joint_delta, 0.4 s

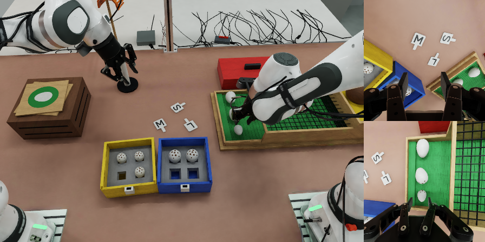R joints 8 -3 27 -157 13 163 23, 357 -275 101, 10 13 -99, 0 -99 -13, 51. L joints 1 -2 -34 -124 -26 130 -66, 449 151 296, 0 -37 -93, 75 -61 24, 50. Camera -195 7 869, 60 -4 -80, -7 -100 0

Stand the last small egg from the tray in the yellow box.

R501499501497490502509501 L426522397589800355336499
